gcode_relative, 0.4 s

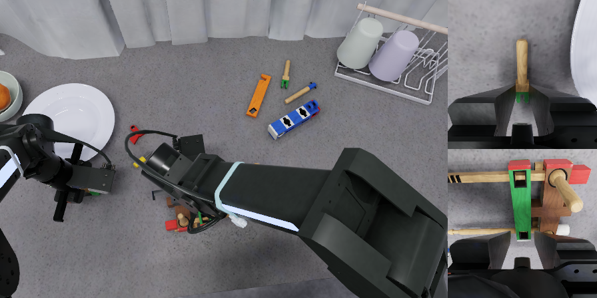R 359 -5 77, 33 -4 -94, 13 99 0, 33. L 440 238 13, -6 -15 -99, 92 -38 0, 16. Camera 157 6 756, 36 -11 -92, -29 -96 1

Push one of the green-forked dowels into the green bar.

T1 G91 G1 X-0.8 Y3.5 Z21.1 A5.3 B4.8 C-0.2 S31.8
T2 G91 G1 X-1.0 Y-1.9 Z21.4 A-0.4 B0.7 C1.3 S0.0
